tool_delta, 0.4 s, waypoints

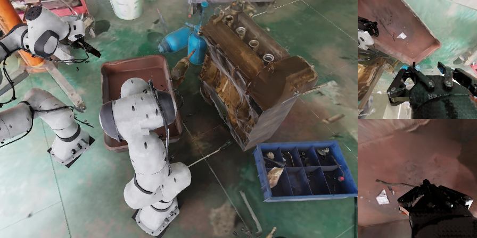R -165 1167 645, -8 100 1, -4 1 -100, 7. L -423 819 876, 29 89 36, -80 2 60, 74. Camera 1198, 0 86 51, 100 0 0

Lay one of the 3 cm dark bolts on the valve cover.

R535517337502498526494 L551388519520517546469
